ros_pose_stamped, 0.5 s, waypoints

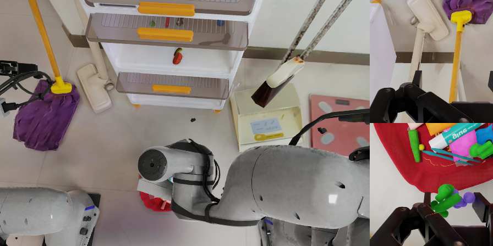R 191 32 98, 22 -7 -97, 25 97 -1, 61. L 350 440 404, 50 1 -86, -1 100 1, 89. Camera 30 -22 969, 33 2 -94, 7 -100 0
right_pose: {position: {x: 0.1914, y: 0.0316, z: 0.0975}, orientation: {x: 0.122, y: 0.986, z: -0.021, w: 0.114}}
right_gripper: {position: 0.0608}
left_pose: {position: {x: 0.3500, y: 0.4403, z: 0.4041}, orientation: {x: -0.001, y: 0.966, z: 0.007, w: 0.260}}
left_gripper: {position: 0.0886}

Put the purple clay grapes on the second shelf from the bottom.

right_pose: {position: {x: 0.2456, y: 0.0639, z: 0.2576}, orientation: {x: 0.043, y: 0.949, z: 0.026, w: 0.310}}
right_gripper: {position: 0.0207}
